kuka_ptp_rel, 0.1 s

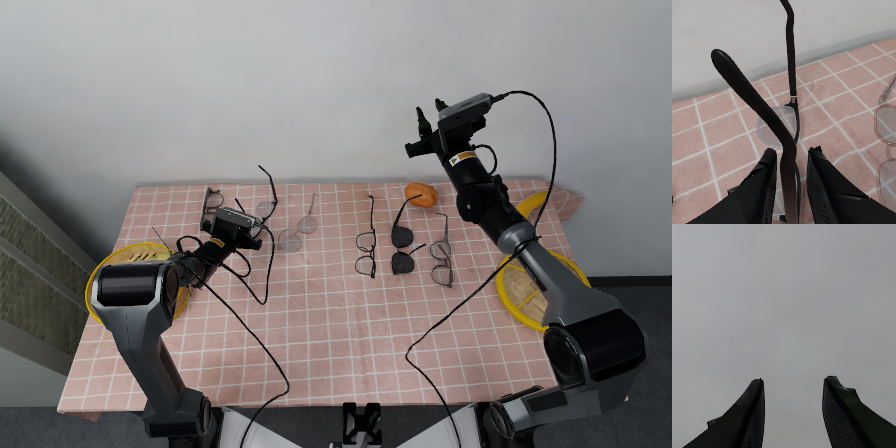R joints 17 87 -71 14 -14 -31, 485 -161 402, 97 24 0, 23 -93 29, 32. L joints 3 108 -42 34 -39 -15, 448 241 98, 84 -30 -45, -37 -93 -7, 18. Camera -121 19 923, 56 0 -83, -1 -100 -1

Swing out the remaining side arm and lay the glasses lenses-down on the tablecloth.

R: PTP_REL {A1 -0.24, A2 1.75, A3 -5.91, A4 2.31, A5 9.35, A6 0.53}
R: GRIP(32.3)
L: PTP_REL {A1 1.39, A2 -3.52, A3 2.64, A4 2.83, A5 0.53, A6 -2.08}
L: GRIP(28.4)
